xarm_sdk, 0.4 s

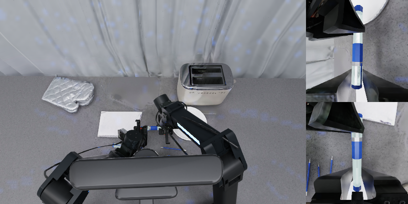R 366 -70 99, 11 12 -99, 99 -3 11, 17. L 363 9 106, 72 -37 -59, -62 6 -78, 18. Camera 70 -19 929, 47 -1 -89, -6 -100 -2
right.set_servo_cartesian([365.9, -70.0, 98.9, 173.6, -7.1, 88.8])
right.set_gripper_position(171)
left.set_servo_cartesian([363.2, 8.8, 105.8, -127.1, -10.8, -109.3])
left.set_gripper_position(185)

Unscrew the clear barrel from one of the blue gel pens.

right.set_servo_cartesian([365.1, -70.0, 98.3, 170.1, -7.2, 89.2])
right.set_gripper_position(0)
left.set_servo_cartesian([362.6, 9.6, 104.8, -130.9, -12.0, -108.2])
left.set_gripper_position(0)
